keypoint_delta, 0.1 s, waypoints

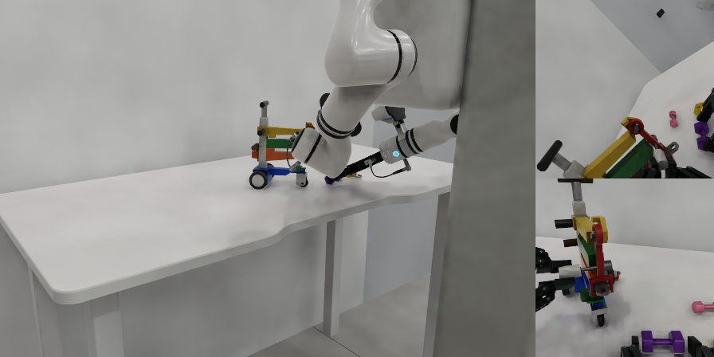R 182 297 1162, -69 50 52, 60 0 80, 61. L 90 218 1087, 3 20 98, 69 71 -16, 13. Camera 318, 0 26 97, 100 0 0

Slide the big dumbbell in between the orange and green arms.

R498503503496498495501500503 L499501500492491502509508498
